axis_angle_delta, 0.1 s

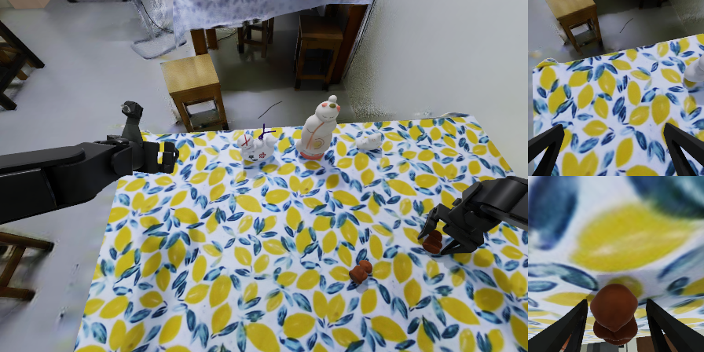R 376 -409 14, -32 27 -91, -65 -76 1, 58. L 551 287 161, 66 -10 -74, -15 -99 0, 96. Base. Camera 217 26 622, 50 0 -86, 1 -100 0

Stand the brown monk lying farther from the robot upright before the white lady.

right position: 0.1 0.0 0.1; rotation: 0.54 -0.34 -0.77 0.2; gripper: 5.5
left position: 0.0 0.0 0.0; gripper: 9.7
